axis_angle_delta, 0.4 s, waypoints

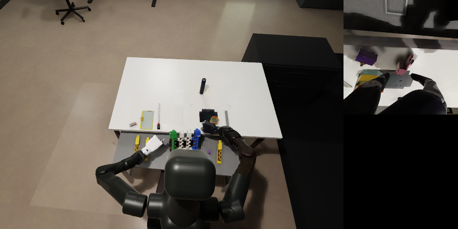R 587 -178 33, 57 2 -82, -6 100 -1, 36, tips -10 82 174, -11 136 187, -17 88 124, -37 96 123, -56 103 119. L 450 148 42, 66 -27 -71, 38 -69 61, 34, tips -10 93 166, -12 152 169, 6 108 114, 22 106 114, 43 109 112. Camera -90 49 1281, 53 3 -85, 6 -100 1

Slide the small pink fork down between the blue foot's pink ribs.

right position: -0.2 -0.3 -0.4; rotation: -0.74 0.67 -0.03 0.7; gripper: 3.4; thumb: 0.0 0.0 0.0; index: 0.0 0.0 0.0
left position: 2.9 1.2 -0.4; rotation: 0.72 -0.69 -0.08 21.6; gripper: 4.0; thumb: 0.0 0.1 0.0; index: 0.0 -0.1 0.0
